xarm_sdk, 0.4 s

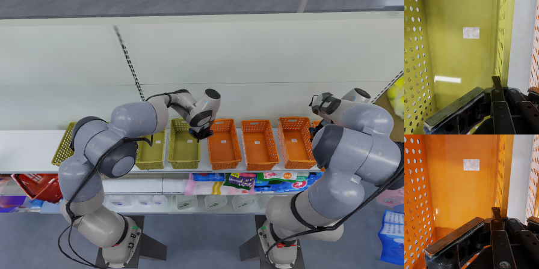R 426 -597 143, -5 19 -98, -2 -98 -19, 3. L 436 3 134, -7 21 -98, 1 -98 -21, 3. Camera -154 -42 1139, 53 2 -85, 0 -100 -2
right.set_servo_cartesian([425.7, -596.9, 142.8, -168.9, 3.0, -0.7])
right.set_gripper_position(32)
left.set_servo_cartesian([436.0, 3.2, 134.2, -167.8, 3.7, 1.4])
left.set_gripper_position(32)

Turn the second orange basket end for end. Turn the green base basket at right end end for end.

right.set_servo_cartesian([430.1, -600.1, 118.8, -168.9, 3.5, -0.2])
right.set_gripper_position(0)
left.set_servo_cartesian([433.9, 5.2, 119.1, -168.7, 3.5, 1.0])
left.set_gripper_position(2)
